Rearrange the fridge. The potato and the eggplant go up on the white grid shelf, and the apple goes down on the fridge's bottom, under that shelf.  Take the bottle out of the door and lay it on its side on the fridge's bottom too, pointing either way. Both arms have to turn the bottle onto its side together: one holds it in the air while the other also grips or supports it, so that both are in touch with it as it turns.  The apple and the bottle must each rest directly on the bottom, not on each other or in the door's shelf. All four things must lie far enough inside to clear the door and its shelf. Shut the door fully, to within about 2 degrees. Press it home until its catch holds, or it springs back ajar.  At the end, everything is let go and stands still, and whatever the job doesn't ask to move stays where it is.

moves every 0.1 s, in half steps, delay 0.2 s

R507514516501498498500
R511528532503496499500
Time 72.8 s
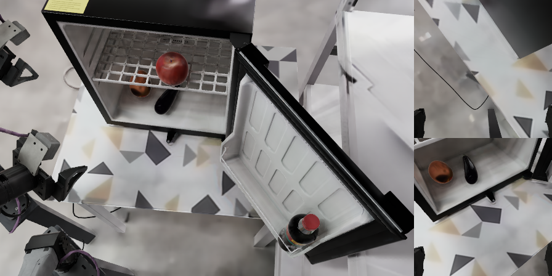C564 R425663318552554566579501438090 L384665380530588537577501436090

R520544552505492496500
R519542568509484496500
R517530572515480495500
R518522577518478494500
R521522581521476492500
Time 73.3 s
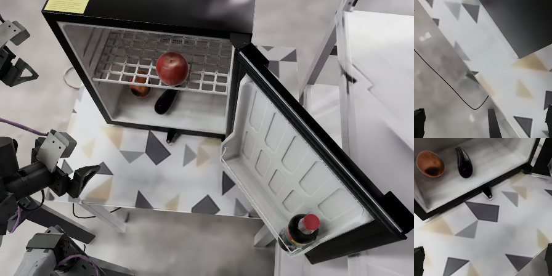C564 R429674323552557564578499437090 L384665380530588537577501436090

R525526581520476491500
R528530581520474491500
R530526582520472491500
R532520578522474490500
R533520577523472489500
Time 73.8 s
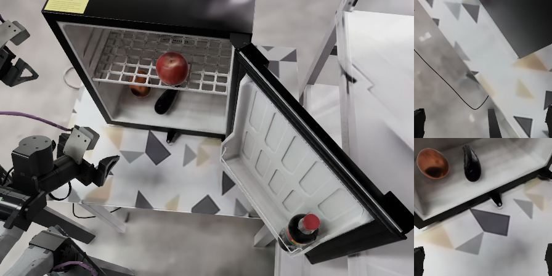C564 R436686333547554569583500444090 L384665380530588537577501436090

R534518575526472488500
R536516571527472486500
R537514570528472485500
R538516568528472485500
R539506566530472481500
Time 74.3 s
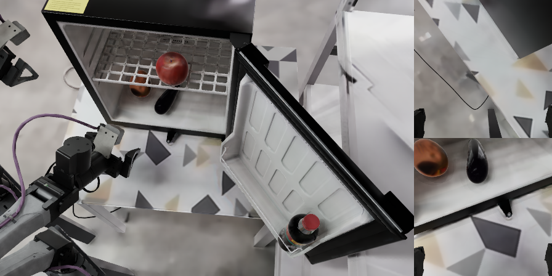C564 R444700344540553575588502452090 L384665380530588537577501436090

R538504568529474483500
R535500566528476482500
R528494562526480481500
R524482552525482482500
R522470551522486483500
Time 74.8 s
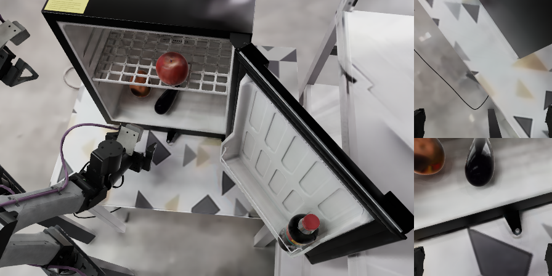C564 R452712353531548582593504462090 L384665380530588537577501436090

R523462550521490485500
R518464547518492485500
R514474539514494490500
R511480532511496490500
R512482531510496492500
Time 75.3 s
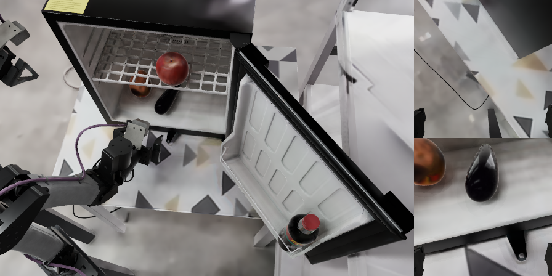C564 R456714359529541586594503467090 L384665380530588537577501436090

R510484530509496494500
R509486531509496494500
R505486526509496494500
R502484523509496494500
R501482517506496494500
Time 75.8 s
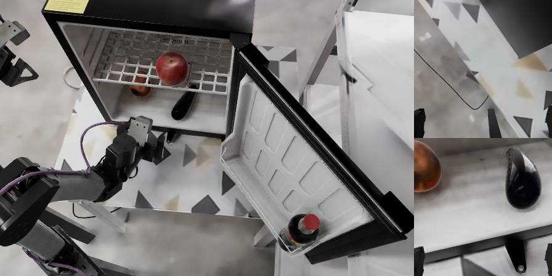C564 R458714362529540587594502467090 L384665380530588537577501436090

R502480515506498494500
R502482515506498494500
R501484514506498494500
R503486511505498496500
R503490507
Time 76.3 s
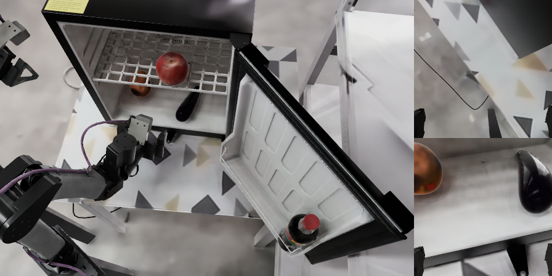C564 R457714363529538588595502468090 L384665380530588537577501436090

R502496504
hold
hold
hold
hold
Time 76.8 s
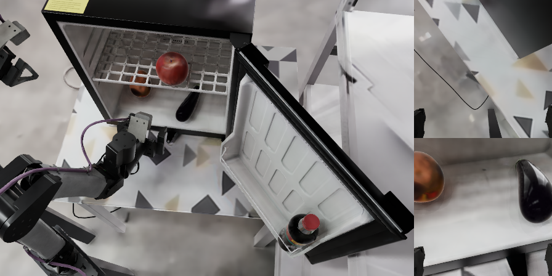C564 R458712365529536588595501468090 L384665380530588537577501436090

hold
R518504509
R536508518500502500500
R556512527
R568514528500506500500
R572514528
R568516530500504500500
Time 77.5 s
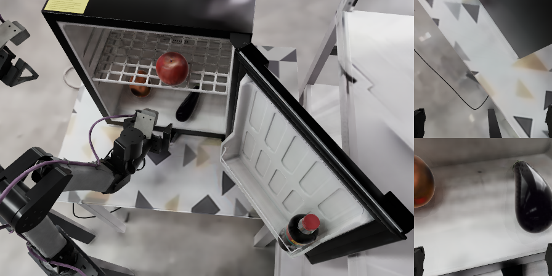C564 R463714369529536588595500468090 L384665380530588537577501436090

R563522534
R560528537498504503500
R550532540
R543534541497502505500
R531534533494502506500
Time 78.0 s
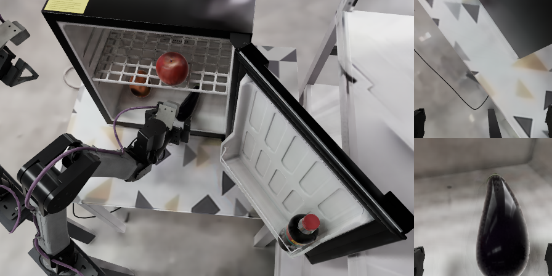C564 R477716378533534588594499465090 L384665380530588537577501436090

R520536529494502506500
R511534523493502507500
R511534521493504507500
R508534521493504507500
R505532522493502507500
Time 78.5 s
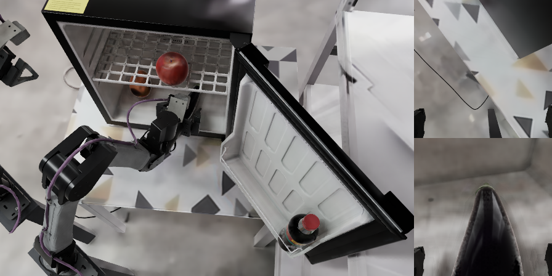C564 R484719386533533589594499465090 L384665380530588537577501436090

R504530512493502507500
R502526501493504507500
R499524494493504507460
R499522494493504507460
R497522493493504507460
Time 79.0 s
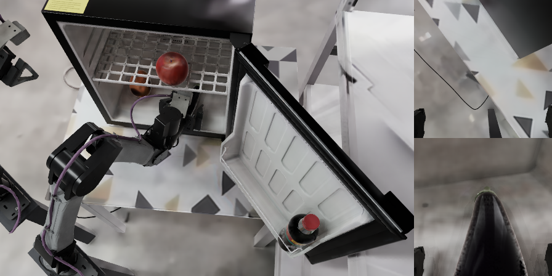C564 R485720390533533589594498466080 L384665380530588537577501436090

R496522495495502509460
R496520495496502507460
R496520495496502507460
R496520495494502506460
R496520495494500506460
